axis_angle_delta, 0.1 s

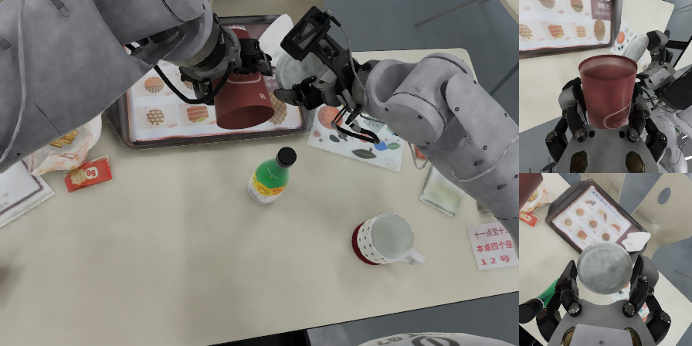R 533 -11 218, 55 47 -69, 72 -69 11, 98. L 488 96 281, 12 -50 -86, 8 -86 51, 79. Camera 181 200 838, 27 -20 -94, -10 -98 18

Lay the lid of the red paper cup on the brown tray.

right position: 1.8 0.2 -3.1; rotation: -0.17 0.77 -0.61 6.2; gripper: 5.6
left position: -0.5 -0.6 0.5; rotation: 0.01 -1.00 -0.07 5.8; gripper: 3.8
